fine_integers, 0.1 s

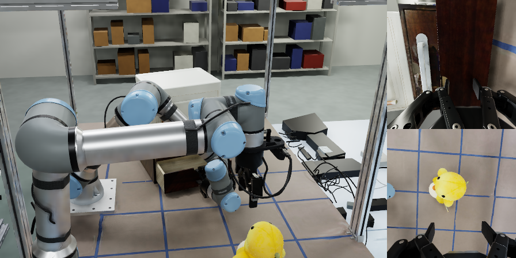R 535 -220 344, 1 -2 -100, 7 -100 2, 87. L 484 375 71, -25 95 -18, 5 -17 -98, 50. Camera 256 -1149 988, 12 90 -41, 99 -13 0
53474,-22026,34408,31161,1163,215,8719,48408,37478,7107,-17364,-2298,1879,5003

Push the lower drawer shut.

53474,-22028,34414,31161,1163,217,8780,48138,38006,7220,-17368,-2301,1905,4955
